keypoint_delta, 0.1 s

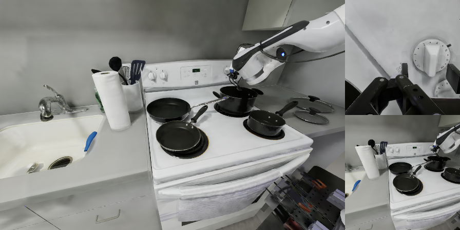R 406 199 886, -20 39 90, 47 -77 44, 55. Camera 404, -1 53 85, 100 2 0

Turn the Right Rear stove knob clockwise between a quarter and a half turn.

R508458453483527485510473516
